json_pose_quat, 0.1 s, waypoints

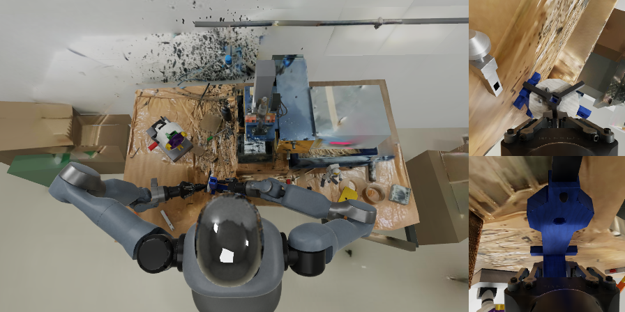R 311 88 29, 20 85 -49, -97 23 0, 34. L 299 133 73, 23 -94 -26, 49 -12 87, 8. Camera -16 -15 1283, 36 1 -93, -1 -100 -1
{"right": {"position": [0.311, 0.088, 0.029], "rotation": [0.395, -0.536, 0.677, 0.313], "gripper": 0.034}, "left": {"position": [0.299, 0.133, 0.073], "rotation": [0.606, 0.745, 0.272, -0.067], "gripper": 0.008}}

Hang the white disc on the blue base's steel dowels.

{"right": {"position": [0.311, 0.089, 0.029], "rotation": [0.395, -0.535, 0.678, 0.313], "gripper": 0.018}, "left": {"rotation": [0.605, 0.743, 0.275, -0.071], "gripper": 0.000}}
